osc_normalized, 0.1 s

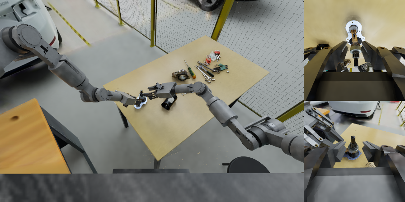R 686 21 135, 38 72 -58, 88 -47 0, 42. L 653 93 90, 48 -35 -81, 58 81 0, 35. Base. Camera 108 -1 869, 57 0 -82, 0 -100 0

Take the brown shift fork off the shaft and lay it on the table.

[-0.002, 0.001, -0.007, 0.000, 0.000, 0.000, -0.21, -0.007, 0.002, -0.005, 0.008, 0.002, 0.023, 0.02, 0.000, 0.000, 0.000]
